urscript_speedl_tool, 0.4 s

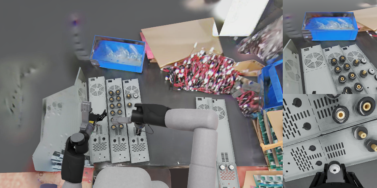R -33 1184 302, 0 100 0, 19 0 98, 29. L -263 1088 388, 12 60 79, 99 -1 -15, 70. Camera 1245, -2 91 41, 100 2 0

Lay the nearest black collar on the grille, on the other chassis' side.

speedl(in_tool([0.004, -0.007, -0.005, 0.01, 0.00, -0.01]), a=5) # right
rq_move(255) # right
speedl(in_tool([0.000, 0.000, 0.000, 0.00, 0.00, 0.00]), a=5) # left
rq_move(0) # left
